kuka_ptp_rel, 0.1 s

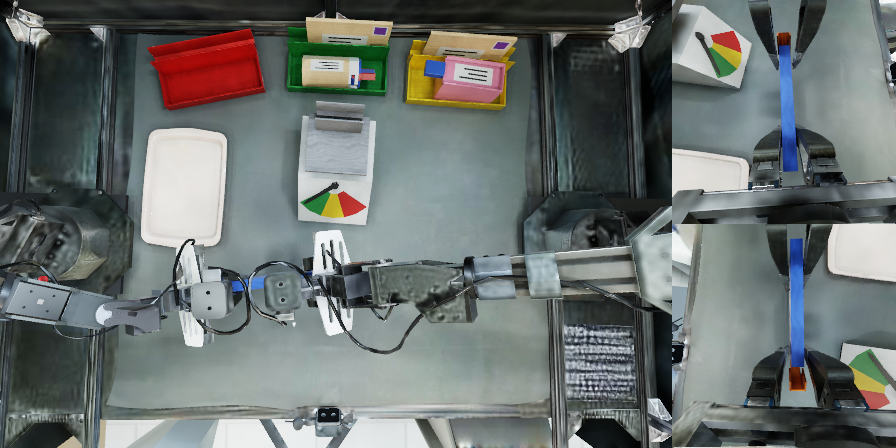R joints 7 17 14 -2 28 2, -59 38 72, -5 51 -86, 99 12 1, 19. L joints -25 -11 58 69 22 -95, -70 148 60, 7 -64 -76, -99 -11 0, 17. Camera -10 -1 705, 7 -2 -100, 0 -100 2

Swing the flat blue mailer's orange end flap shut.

R: PTP_REL {A1 -0.02, A2 -0.03, A3 0.01, A4 0.04, A5 0.03, A6 -0.05}
R: GRIP(19.0)
L: PTP_REL {A1 -0.01, A2 0.00, A3 0.00, A4 -0.06, A5 0.00, A6 0.00}
L: GRIP(0.0)
